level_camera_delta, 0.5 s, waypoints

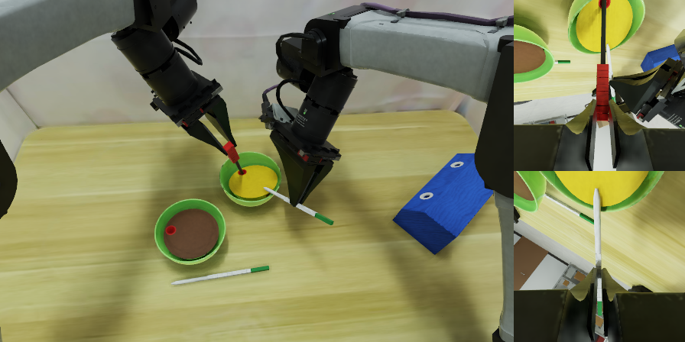R 83 443 279, -34 84 -42, 82 48 31, 5. L -32 383 332, 46 88 -7, 72 -33 62, 13. Camera 544, 4 81 59, 100 -5 0

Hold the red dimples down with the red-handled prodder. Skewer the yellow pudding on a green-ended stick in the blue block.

R511484488500500500495 L497504501501500503487
